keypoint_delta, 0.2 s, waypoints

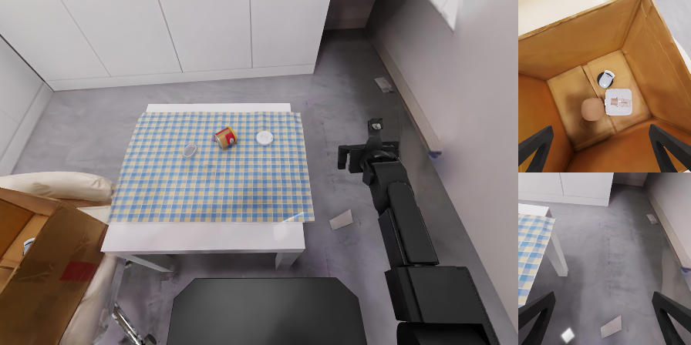R 285 527 387, 7 54 84, 99 -14 0, 99. L -565 415 74, -40 88 27, 56 1 83, 99. Base. Camera 647, 0 87 50, 100 0 0

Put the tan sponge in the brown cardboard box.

R500500500496500500505499500 L504493499501498508494498501 B500500500
